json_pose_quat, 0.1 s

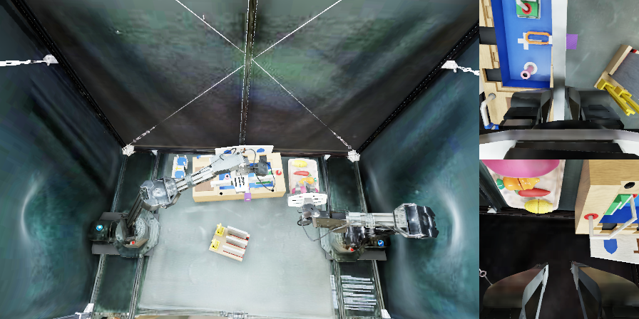R 189 -251 209, 80 4 -60, -7 100 -2, 24. L 183 27 222, -1 2 -100, -99 -16 0, 12. Camera -198 29 1249, 43 -2 -90, 2 -100 3
{"right": {"position": [0.189, -0.251, 0.209], "rotation": [0.445, -0.037, 0.895, 0.006], "gripper": 0.024}, "left": {"position": [0.183, 0.027, 0.222], "rotation": [0.006, -0.761, 0.648, 0.011], "gripper": 0.012}}

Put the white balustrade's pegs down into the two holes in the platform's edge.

{"left": {"position": [0.182, 0.013, 0.200], "rotation": [0.000, -0.741, 0.671, 0.004], "gripper": 0.000}}
